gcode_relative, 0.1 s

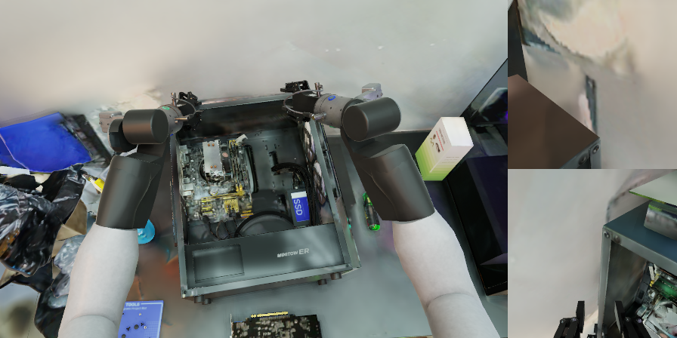R 658 -76 286, 70 44 -57, -61 -5 -79, 33. L 688 131 236, 72 -30 -63, 66 3 75, 13. Camera 138 32 878, 50 -3 -86, -6 -100 0

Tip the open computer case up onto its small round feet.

T1 G91 G1 X0.0 Y0.0 Z0.0 A0.0 B0.0 C0.0 S31.9
T2 G91 G1 X0.0 Y0.0 Z0.0 A0.0 B0.0 C0.0 S0.0
